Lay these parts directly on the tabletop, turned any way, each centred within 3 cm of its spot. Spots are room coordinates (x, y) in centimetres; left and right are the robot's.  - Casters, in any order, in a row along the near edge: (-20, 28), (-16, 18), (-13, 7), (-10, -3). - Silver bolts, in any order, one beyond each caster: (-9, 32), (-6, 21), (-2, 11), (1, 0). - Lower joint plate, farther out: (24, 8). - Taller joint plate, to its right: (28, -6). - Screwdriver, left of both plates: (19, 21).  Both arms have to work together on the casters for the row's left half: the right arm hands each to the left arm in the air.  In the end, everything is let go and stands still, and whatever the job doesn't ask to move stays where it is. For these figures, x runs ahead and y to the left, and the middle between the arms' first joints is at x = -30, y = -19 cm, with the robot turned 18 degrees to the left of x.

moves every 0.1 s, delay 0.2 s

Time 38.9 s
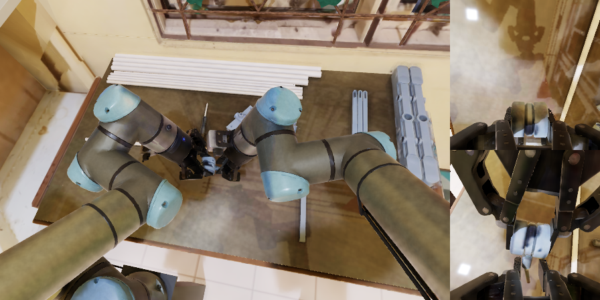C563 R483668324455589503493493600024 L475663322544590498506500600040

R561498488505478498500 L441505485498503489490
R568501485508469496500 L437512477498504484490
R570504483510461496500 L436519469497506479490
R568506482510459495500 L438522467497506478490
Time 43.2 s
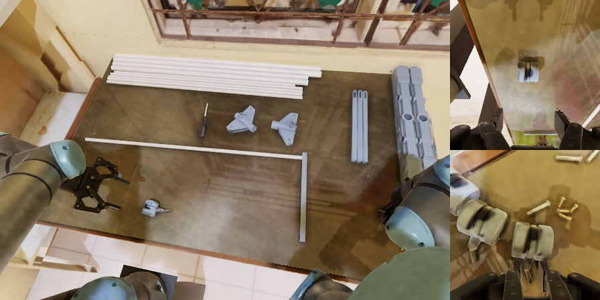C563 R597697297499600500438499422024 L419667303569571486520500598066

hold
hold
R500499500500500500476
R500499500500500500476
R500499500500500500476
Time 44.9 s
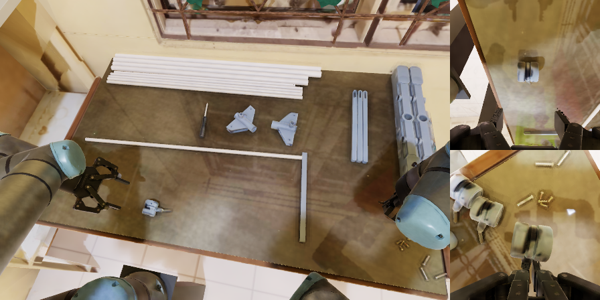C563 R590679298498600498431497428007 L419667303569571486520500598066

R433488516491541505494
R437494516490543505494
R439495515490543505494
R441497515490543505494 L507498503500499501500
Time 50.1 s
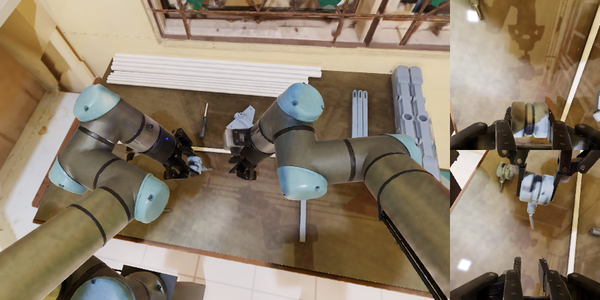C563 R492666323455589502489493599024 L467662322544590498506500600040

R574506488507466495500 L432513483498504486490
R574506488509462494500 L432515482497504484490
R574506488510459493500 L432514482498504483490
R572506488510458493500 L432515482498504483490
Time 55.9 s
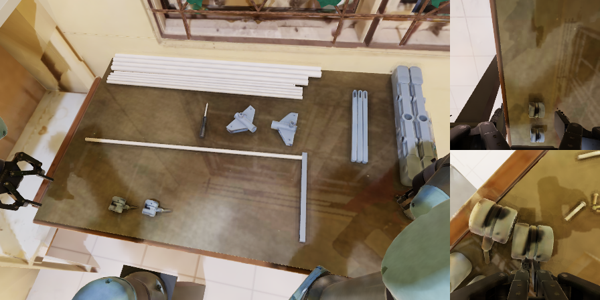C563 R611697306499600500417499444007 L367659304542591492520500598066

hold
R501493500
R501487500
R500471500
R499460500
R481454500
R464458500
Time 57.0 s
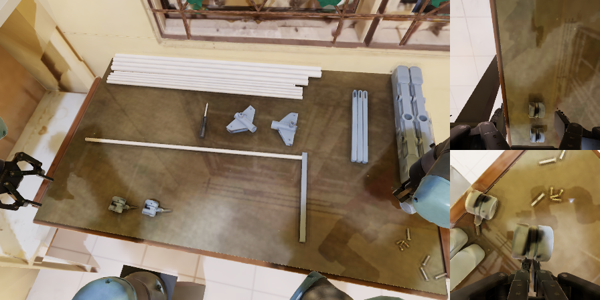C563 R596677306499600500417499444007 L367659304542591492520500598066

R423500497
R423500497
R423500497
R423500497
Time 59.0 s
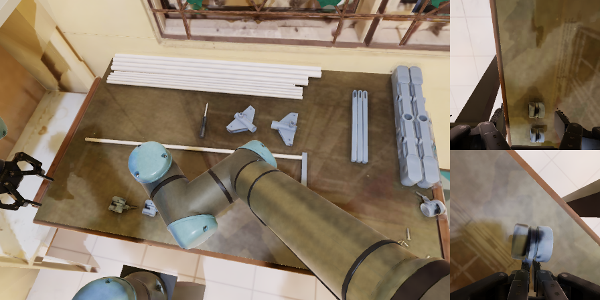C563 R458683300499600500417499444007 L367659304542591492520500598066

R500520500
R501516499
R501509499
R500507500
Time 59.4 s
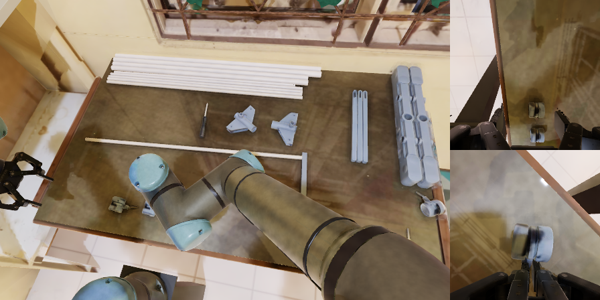C563 R454694300499600500417499444007 L367659304542591492520500598066

R500503500
hold
hold
hold
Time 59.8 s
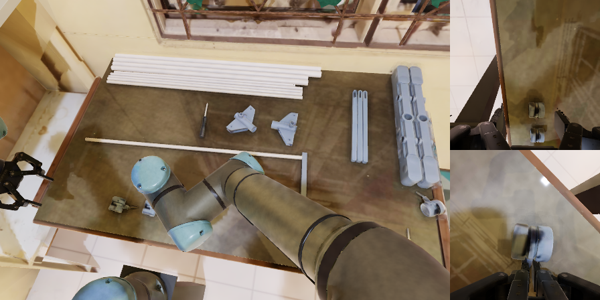C563 R454696300499600500417499444007 L367659304542591492520500598066

R500500500500500500517
R500500500500500500517
R500500500500500500517
R500500500500500500508
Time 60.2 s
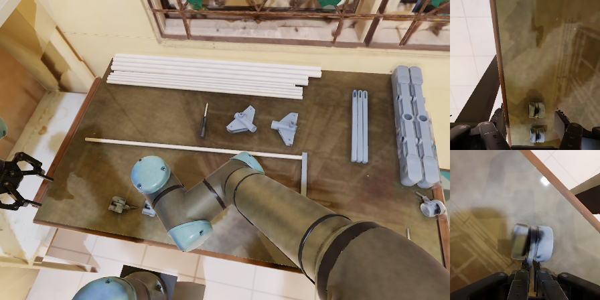C563 R454696300499600500417499444011 L367659304542591492520500598066

hold
hold
R500492500
R500484500
R507468501
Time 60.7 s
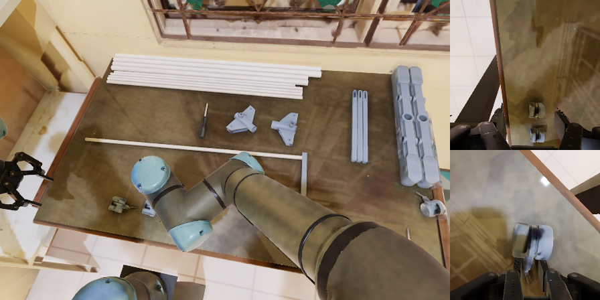C563 R454696300499600500417499444024 L367659304542591492520500598066

R513458501
R537459502501501500500
R555468503500503500500
R573482503500504500500
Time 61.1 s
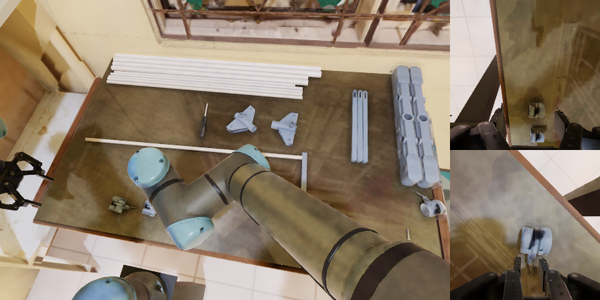C563 R458685300499600500417499444024 L367659304542591492520500598066

R575490503500504500500
R577497502500504500500
R577499503500505500500
R577500503500505500500
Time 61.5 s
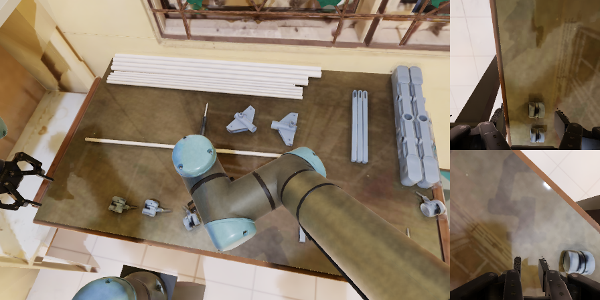C563 R483678301499600500415499447024 L367659304542591492520500598066

R577500503501506500500
R577499503501506500500
R578500503500506500500
R577500503500506500500
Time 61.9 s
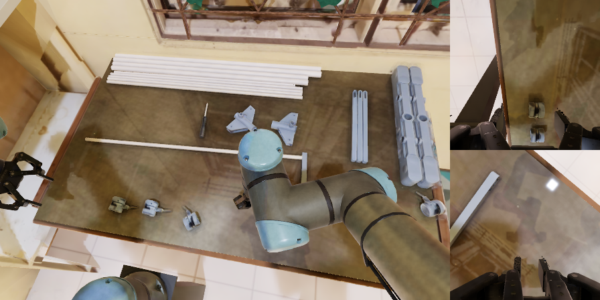C563 R508678302500600500412499452024 L367659304542591492520500598066

R577501503500506500500
R577500502500506500500
R577500502500506500500
R577500502500506500500
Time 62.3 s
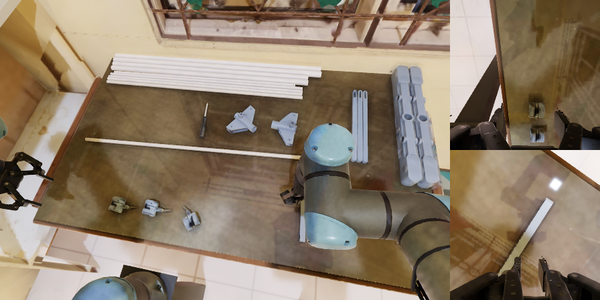C563 R541678304500600500408500460024 L367659304542591492520500598066

R577501502500506500500
R577501503500505501500
R577500504500505500500
R577500504500505500500
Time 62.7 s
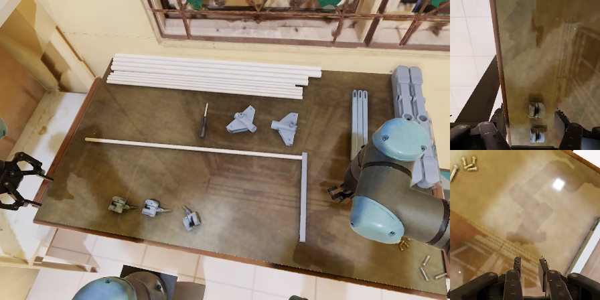C563 R569678305500600500405500468024 L367659304542591492520500598066

R578500503500505500500
R578503503500504500500
R577505503501503500500
R568512503
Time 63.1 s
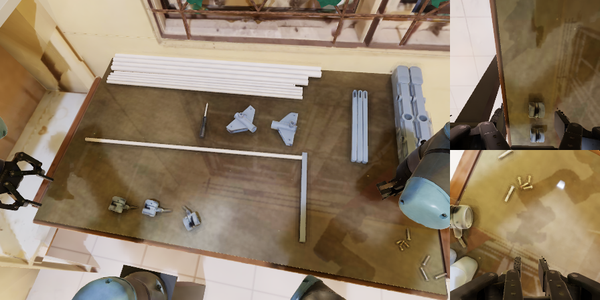C563 R598679307499600500404499474024 L367659304542591492520500598066

R560516502
R537519502
R521518501
R505512501
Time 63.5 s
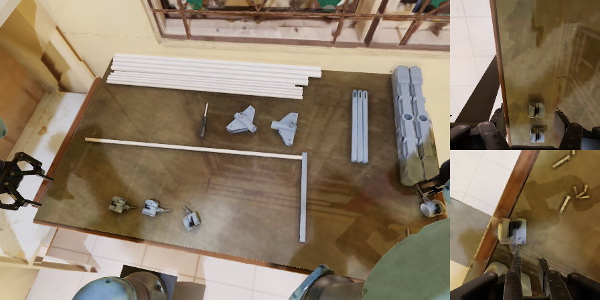C563 R622683308499600500403500475024 L367659304542591492520500598066

R502506500
hold
hold
R500507499500501500500
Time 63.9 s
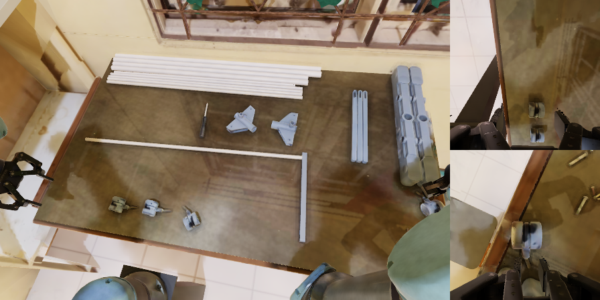C563 R625687308500600500403500475024 L367659304542591492520500598066

R500515499
R500521499
R500522500500501500500
R500518500
R500513499
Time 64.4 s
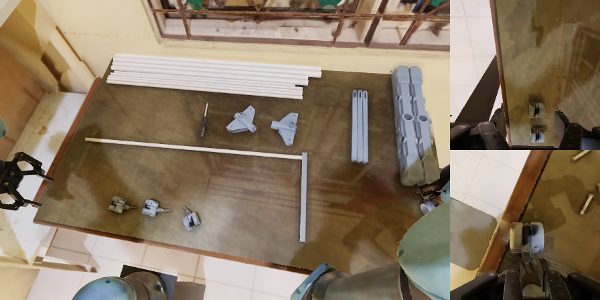C563 R625691308500600500403500476024 L367659304542591492520500598066

R500508499
R500506499
R500503500
hold
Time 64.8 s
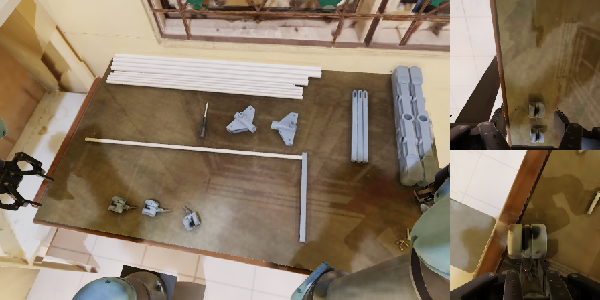C563 R625697308500600500403500477024 L367659304542591492520500598066

hold
hold
R500500500500500501476
R500500500500500501476
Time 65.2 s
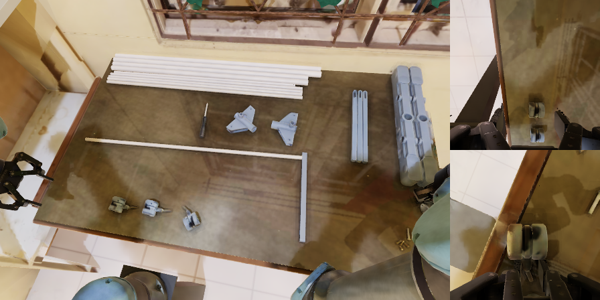C563 R625697308500600500403500477024 L367659304542591492520500598066

R500500500500500500476
R500500500500500500492
R500500500500500500494
R500500500500500500494
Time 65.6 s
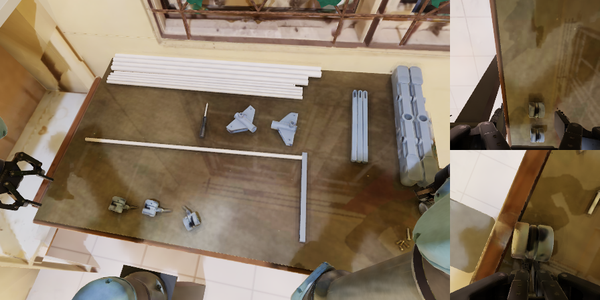C563 R625697308499600500403499477006 L367659304542591492520500598066

R501500500500500500494
R501499500
R500500500
hold
hold
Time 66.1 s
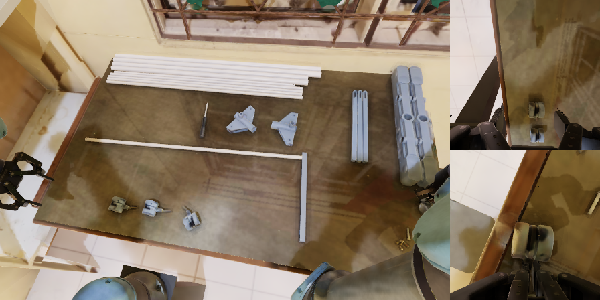C563 R625697308499600500403499477006 L367659304542591492520500598066

R500493501
R500487501
R500470501
R499459500
R481454499
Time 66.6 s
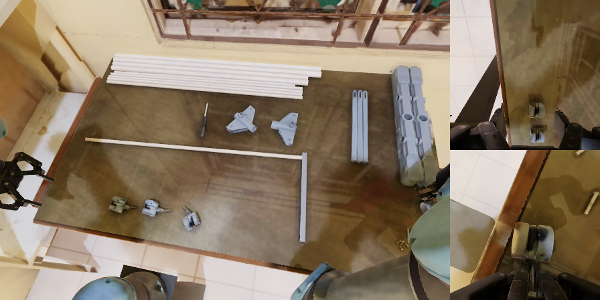C563 R625694308499600500403499477006 L367659304542591492520500598066

R462458498
R440471496
R430481495
R423493494
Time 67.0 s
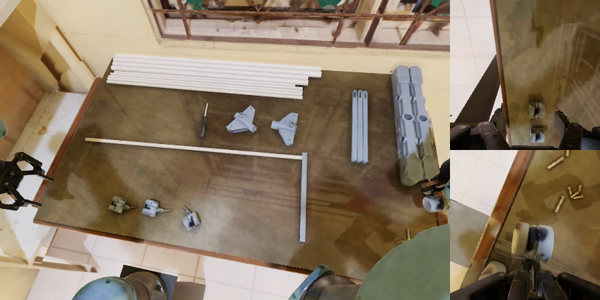C563 R616679307499600500403499477006 L367659304542591492520500598066

R423496494
R423499494
R423499494
R423500494
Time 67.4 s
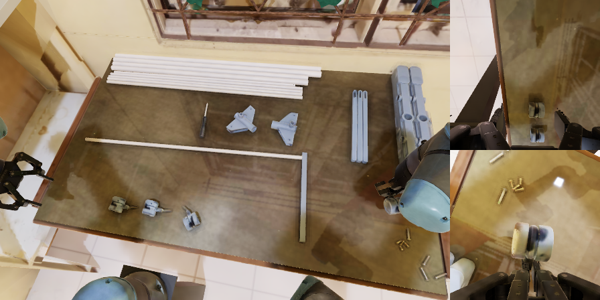C563 R588676305499600500403499477006 L367659304542591492520500598066

R423500493
R423500493
R423500493
R423500493
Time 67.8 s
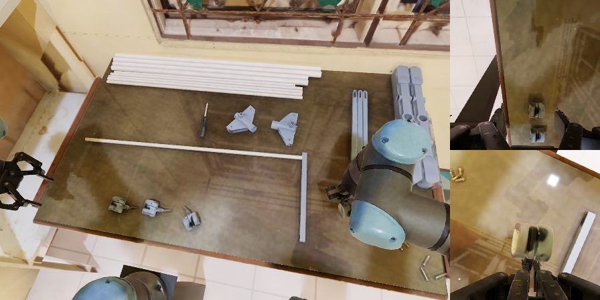C563 R563676303499600500403499477006 L367659304542591492520500598066

R424500494
R424499495
R423500495
R423500495
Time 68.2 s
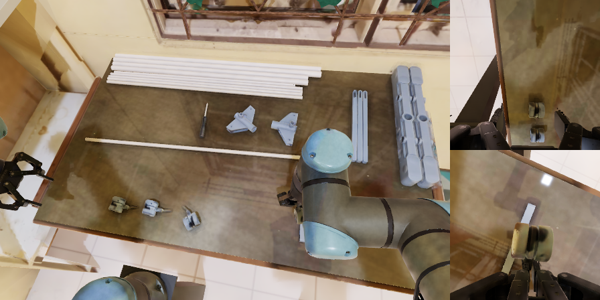C563 R531676300499600500403499477006 L367659304542591492520500598066

R423502495
R425509495
R425516495
R442529496
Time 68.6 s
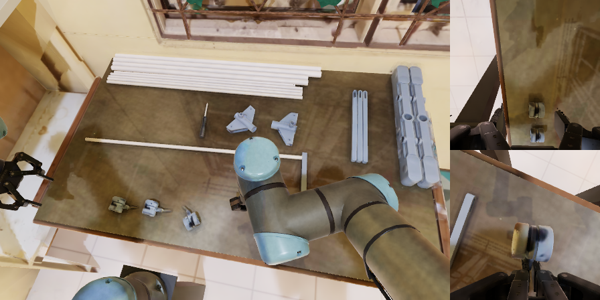C563 R503676297499600500403499477006 L367659304542591492520500598066

R457537497
R481537499
R492532499
R501521500
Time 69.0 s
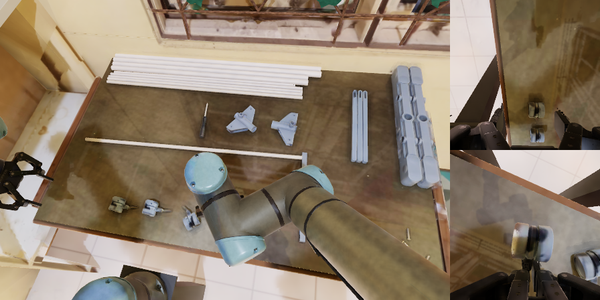C563 R483687296499600500403499477007 L367659304542591492520500598066

R501515499
R501508499
R500507500
R500504500
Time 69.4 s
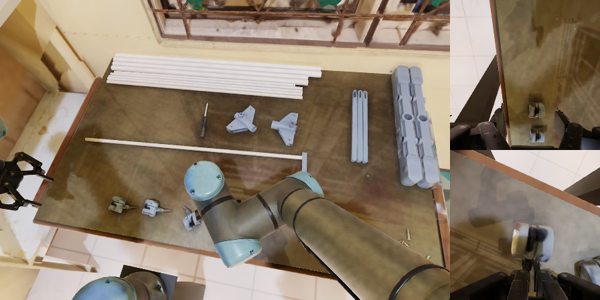C563 R482695295499600500403499477007 L367659304542591492520500598066

R500502500
hold
hold
R500500500500500500514
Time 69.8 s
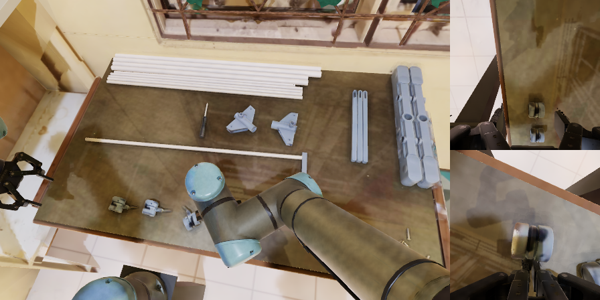C563 R481696296499600500403499477007 L367659304542591492520500598066

R500500500500500500511
R500500500500500500511
hold
hold
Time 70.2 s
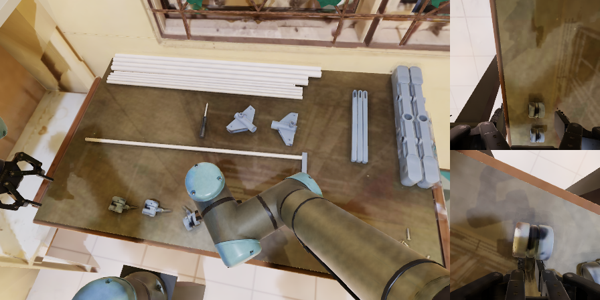C563 R481696296499600500403499477017 L367659304542591492520500598066

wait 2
R501492499
R501485499
R513471499
R525464499500501500500
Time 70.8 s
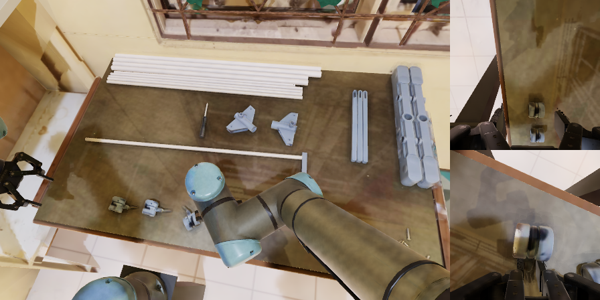C563 R482695295499600500403499477018 L367659304542591492520500598066

R549466496500504500500
R563475493500506500500
R574487492500507500500
R574492492500507500500
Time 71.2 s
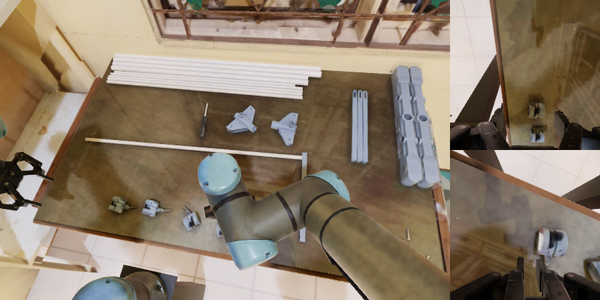C563 R493683294499600500402499480018 L367659304542591492520500598066

R576497491500508500500
R575497491501509500500
R575498491500510500500
R575498491500510500500
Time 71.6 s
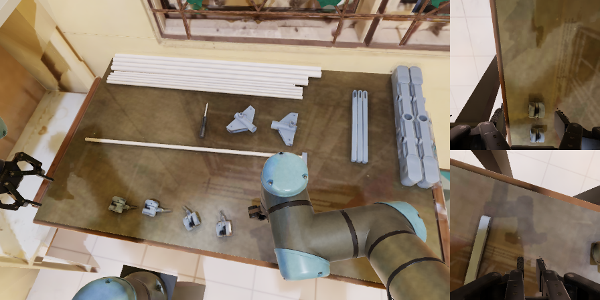C563 R521681292499600500401499489018 L367659304542591492520500598066

R575498491500510500500
R575499491500510500500
R575499491500510500500
R575499491500509500500
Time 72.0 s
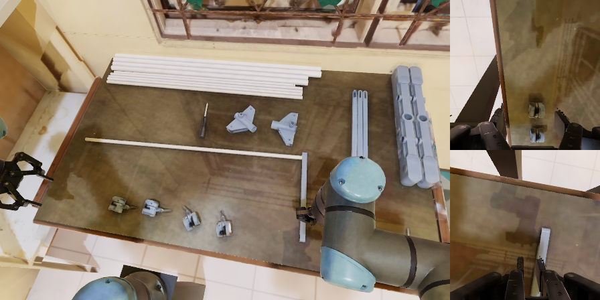C563 R549680289499600500400499502018 L367659304542591492520500598066

R575498491500508500500
R574499491500508500500
R575501492500507500500
R575504492500507500500
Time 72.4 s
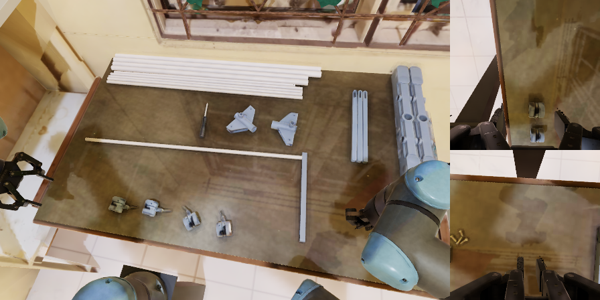C563 R577680286499600500401499514018 L367659304542591492520500598066

R566511493500505500500
R557517493500503500500
R534520496
R518519498
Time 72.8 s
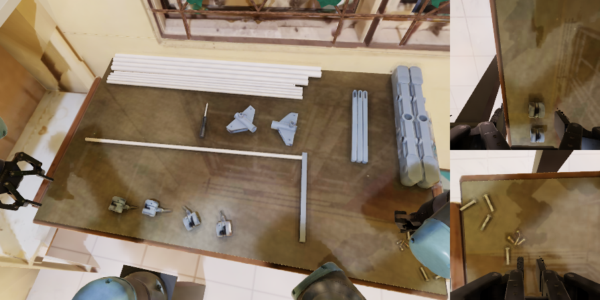C563 R601681284499600500402499521018 L367659304542591492520500598066

R503512500
R501505500
hold
hold
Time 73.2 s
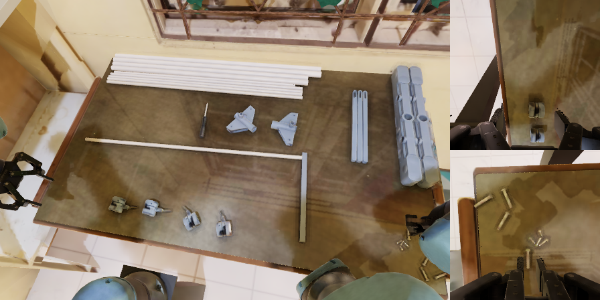C563 R610688283499600500402499522018 L367659304542591492520500598066

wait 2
R501507500501499499500
R501514501
R500521501500498500500
R500522501
R500518500
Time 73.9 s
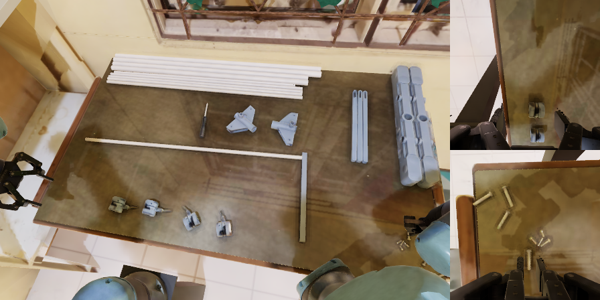C563 R610691283500600501402500521018 L367659304542591492520500598066

R500514499
R500508499
R499506499
R500503499
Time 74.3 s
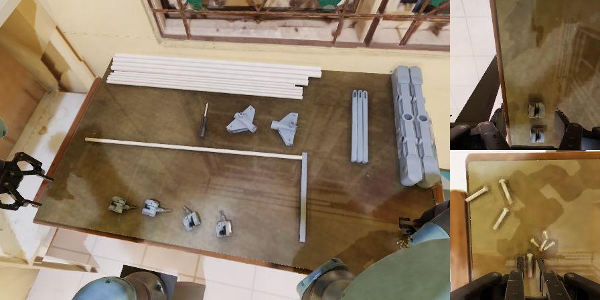C563 R610697283500600500402500520018 L367659304542591492520500598066

R500502499
hold
hold
hold
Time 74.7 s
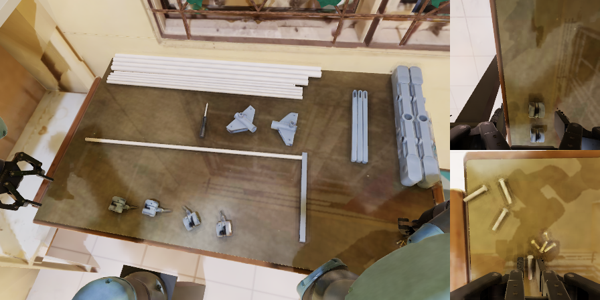C563 R610698283500600500402499520018 L367659304542591492520500598066

R499500500500500500482
R499500500500500500482
R500500500500500500483
R500500500500500500494
R500500500500500500494
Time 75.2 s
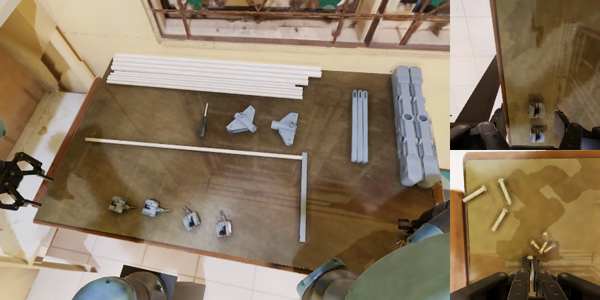C563 R610698283499600500402499520006 L367659304542591492520500598066

R500500500500500500494
R500494500
R500488500
R495474502
R489465504
R467463510
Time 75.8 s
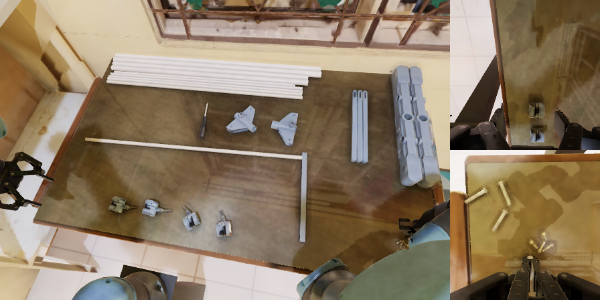C563 R609695283499600500402499520006 L367659304542591492520500598066

R449469515
R433480519
R430488519
R428496519
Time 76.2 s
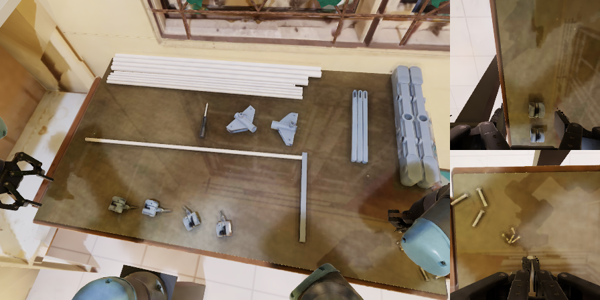C563 R596684286499600500402499520006 L367659304542591492520500598066

R426499519
R427500519
R427499520
R427499520
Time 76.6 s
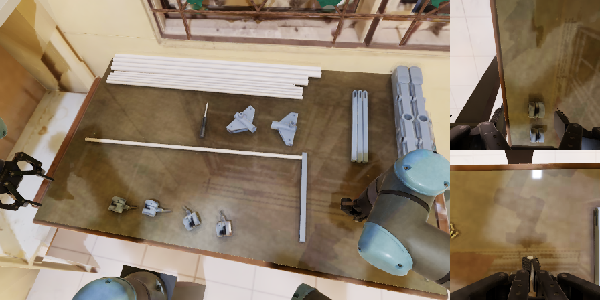C563 R569682293499600500402499520006 L367659304542591492520500598066

R427499521
R427499521
R427499520
R427500520
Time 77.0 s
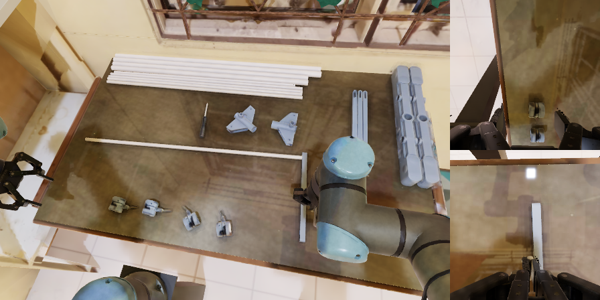C563 R542682300499600500402499520006 L367659304542591492520500598066

R427500520
R427500520
R426499520
R426500520
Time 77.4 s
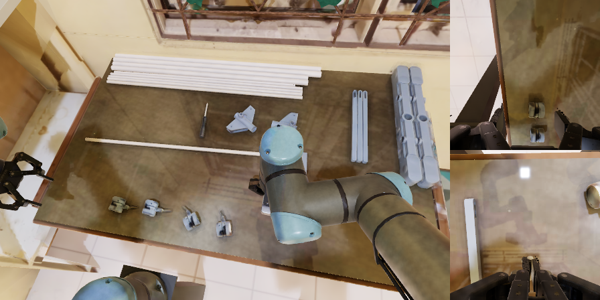C563 R518682306499600500402499520006 L367659304542591492520500598066

R426500519
R427500519
R427500519
R427500519
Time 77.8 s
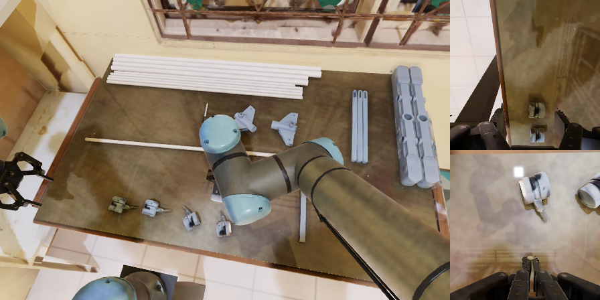C563 R487682314499600500402499520006 L367659304542591492520500598066

R426500519
R426500519
R426501519
R427501519
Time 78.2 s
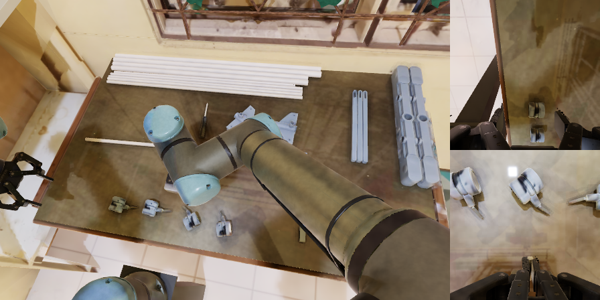C563 R460682321499600500402499520006 L367659304542591492520500598066

R427501519
R427505519
R427509518
R438519515
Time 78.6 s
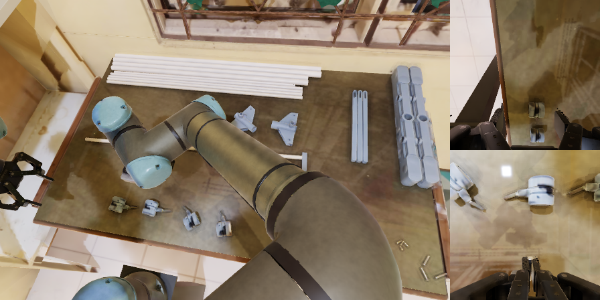C563 R433682328499600500402499520006 L367659304542591492520500598066

R448525513
R468528508
R480525504
R493519501
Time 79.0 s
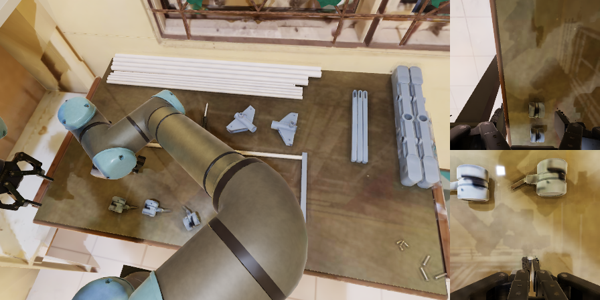C563 R411689333500600500402499520006 L367659304542591492520500598066

R496513501
R499508500
R499506500
R500504499
